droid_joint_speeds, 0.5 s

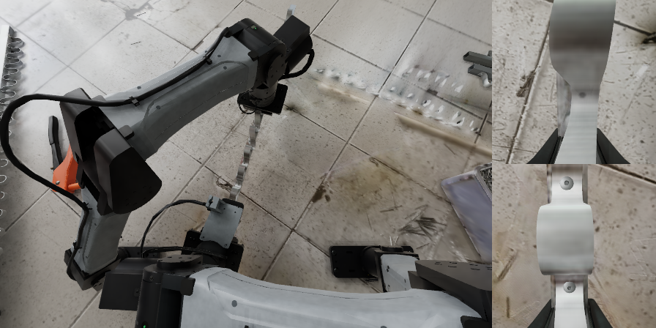R joints 89 113 91 -71 16 106, 56 49 91, 28 -6 -96, -28 -96 -2, 19. L joints -46 137 128 -66 -10 -28, 386 -49 85, 29 -6 -96, -28 -96 -2, 19. Camera 79 -11 547, 30 1 -95, 0 -100 -1

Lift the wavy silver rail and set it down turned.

[0.00, 0.11, -0.24, 0.34, -0.01, 0.01, 0.92, 0.00, 0.02, -0.36, 0.38, 0.01, 0.00, 0.93]
